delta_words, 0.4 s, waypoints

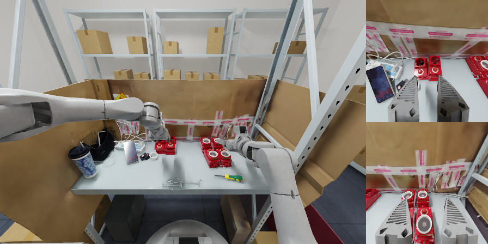R 274 472 618, 0 50 87, 100 0 0, 119. L -129 486 633, 0 82 57, 100 0 0, 67. Base. Camera 618, 0 48 88, 100 0 0

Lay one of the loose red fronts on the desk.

R right 0 tipaway 0 L right 0 open 1 B513496500
